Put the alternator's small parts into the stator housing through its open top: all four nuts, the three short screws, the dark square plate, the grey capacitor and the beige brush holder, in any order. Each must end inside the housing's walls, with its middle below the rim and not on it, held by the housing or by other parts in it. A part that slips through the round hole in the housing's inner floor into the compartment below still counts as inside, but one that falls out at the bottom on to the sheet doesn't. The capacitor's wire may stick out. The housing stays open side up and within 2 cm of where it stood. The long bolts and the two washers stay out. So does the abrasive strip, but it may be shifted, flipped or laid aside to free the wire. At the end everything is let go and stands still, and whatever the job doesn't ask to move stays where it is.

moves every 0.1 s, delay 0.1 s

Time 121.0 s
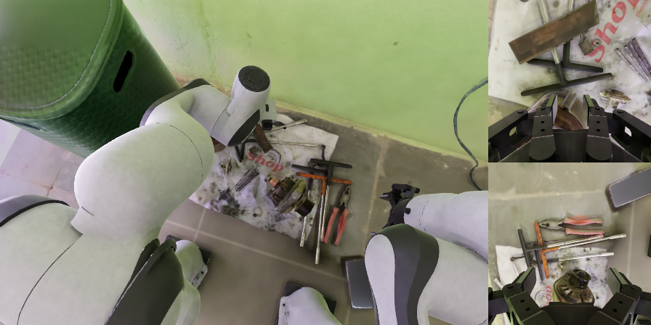C577 R583649251501600503466503406085e542569137 L497698319486599497508499400032e460566237

L528529486498473512500
L526532488498474512500
L517523493499481510500
L512523495499483509500
L508521497498483509500
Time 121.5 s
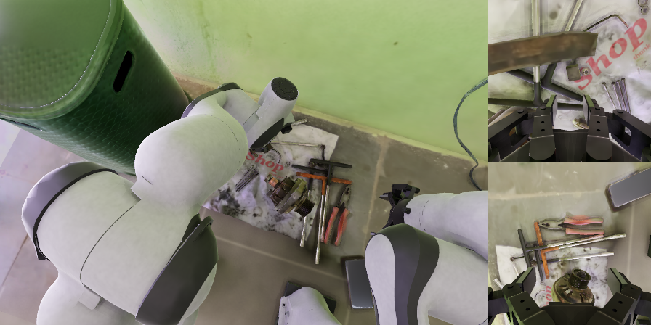C577 R583649251501600503466503406085e542569137 L508709313479597489537497407032e469571246

L506520496498483508500
L504514497499487507500
L503513497499491505500
L502510497499494504500
L501509497500495504500
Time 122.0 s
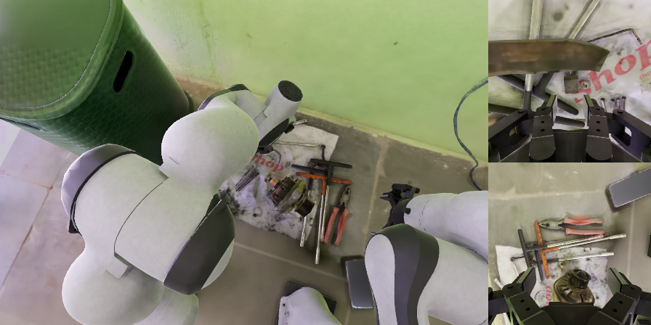C577 R583649251501600503466503406085e542569137 L510717313476596484550498413032e473576252

L501508497500495503500
L501505497500496503500
L502505498501496503500
L502505499501497502500
L502506499501497502500
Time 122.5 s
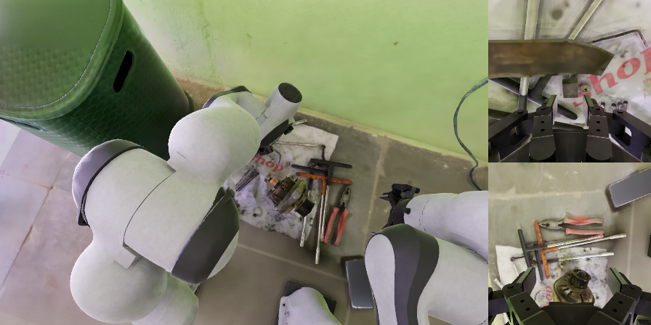C577 R583649251501600503466503406085e542569137 L510720312475595482551497414032e474578254

L502507499501497502500
L502505500502497502500
L502503500502497502500
L502501500502497502500
L502499500502497502500
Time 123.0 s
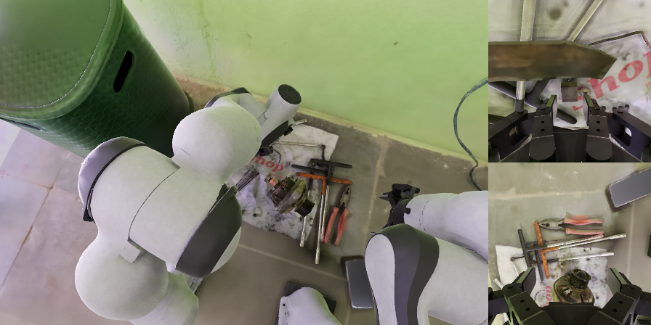C577 R583649251501600503466503406085e542569137 L510722312475595481552497414032e475579255

L502498501502498502500
L501498500502498502500
L501499500
hold
hold
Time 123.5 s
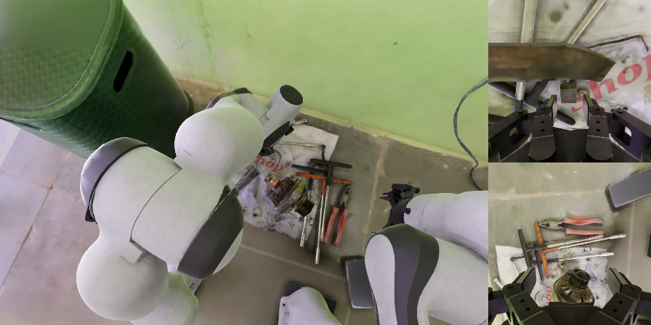C577 R583649251501600503466503406085e542569137 L511722312475595482553498415032e476579255

L498499501
L497499501
L497499501
L498499501
hold
